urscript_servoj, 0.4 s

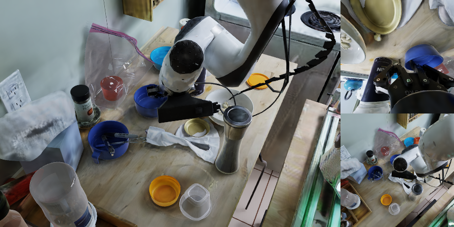R joints 48 24 -43 -138 -72 165 129, 523 4 38, 37 -44 -82, 76 65 0, 36. Camera 163 650 713, 34 -62 -71, -87 -49 1
servoj([0.8359, 0.4128, -0.7436, -2.4137, -1.2630, 2.8837, 2.2562])
rq_move(150)

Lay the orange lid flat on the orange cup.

servoj([0.8450, 0.3810, -0.7495, -2.4302, -1.2613, 2.8690, 2.2437])
